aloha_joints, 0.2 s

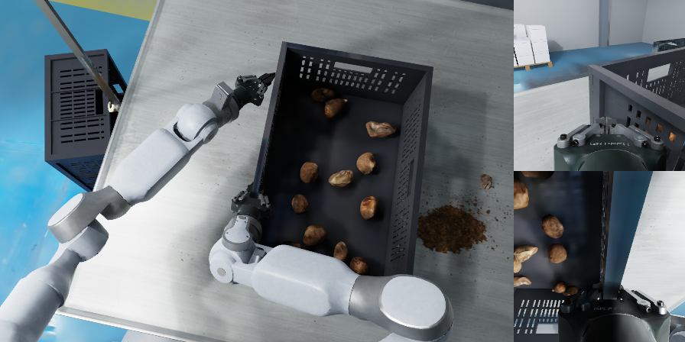R joints -148 -49 89 125 -55 -11 -68, 501 -134 181, 71 1 -71, -1 100 0, 16. L joints 13 -88 18 -40 -37 17 4, 827 -114 148, 78 -51 -38, -55 -84 0, 4. Camera 200 -196 1350, 28 6 -96, 20 -98 0
[0.224, -1.536, 0.319, -0.695, -0.648, 0.305, 0.070, 0.04, -2.586, -0.849, 1.555, 2.187, -0.964, -0.193, -1.184, 0.16]

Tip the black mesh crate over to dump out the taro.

[0.260, -1.455, 0.309, -0.808, -0.659, 0.347, 0.067, 0.25, -2.574, -0.824, 1.560, 2.199, -0.960, -0.183, -1.168, 0.00]
